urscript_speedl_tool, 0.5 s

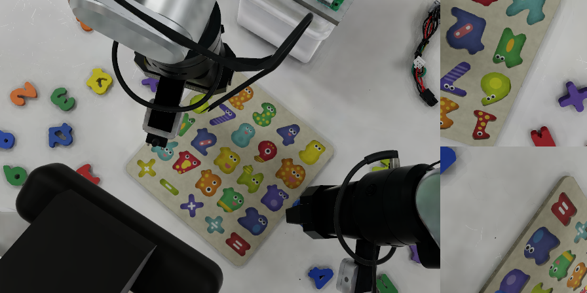R 121 759 47, -56 83 -1, -83 -56 -6, 40. L -42 720 231, 0 100 0, -96 0 29, 54. Camera 826, 0 98 18, 100 0 0

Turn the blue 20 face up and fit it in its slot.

speedl(in_tool([-0.025, 0.222, 0.017, -1.11, -0.06, 1.27]), a=5) # right
rq_move(169) # right
speedl(in_tool([0.000, 0.000, 0.000, 0.00, 0.00, 0.00]), a=5) # left
rq_move(96) # left
